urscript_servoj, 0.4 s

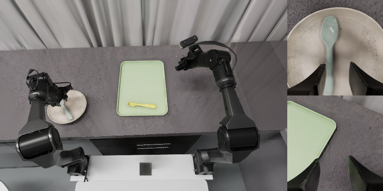R joints 6 79 -84 18 57 -30, 376 -204 221, 65 29 -71, 48 -87 8, 36. L joints 21 76 -62 -1 69 -20, 252 380 77, 18 8 -98, 64 -77 6, 30. Camera -176 -26 798, 54 1 -84, 0 -100 -1
servoj([0.0965, 1.3786, -1.4727, 0.3105, 0.9934, -0.5220]) # right
rq_move(163) # right
servoj([0.3670, 1.3258, -1.0842, -0.0195, 1.2034, -0.3482]) # left
rq_move(177) # left

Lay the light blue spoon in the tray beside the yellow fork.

rq_move(162) # right
servoj([0.4082, 1.3520, -1.0549, -0.0066, 1.1933, -0.2691]) # left
rq_move(174) # left
